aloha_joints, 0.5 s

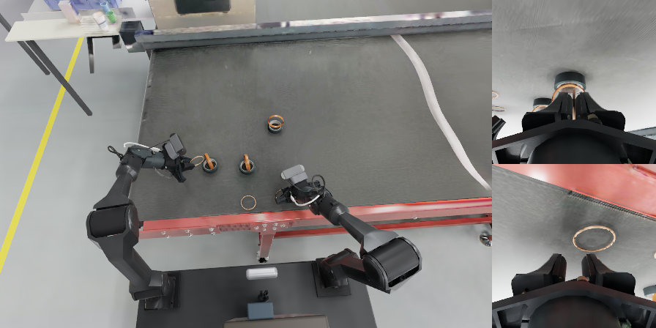R joints 20 75 -29 -1 14 2, 278 -188 37, 55 18 -82, -31 95 1, 18. L joints 8 106 -72 -49 56 98, 404 170 76, 26 -61 -75, 92 38 2, 2. Camera -96 -6 936, 48 -3 -87, -11 -99 -2
[0.145, 1.852, -1.265, -0.855, 0.980, 1.717, 0.03, 0.354, 1.308, -0.501, -0.018, 0.244, 0.034, 0.21]

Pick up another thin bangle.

[0.139, 1.859, -1.255, -0.866, 0.977, 1.728, 0.00, 0.356, 1.323, -0.490, -0.035, 0.222, 0.045, 0.22]
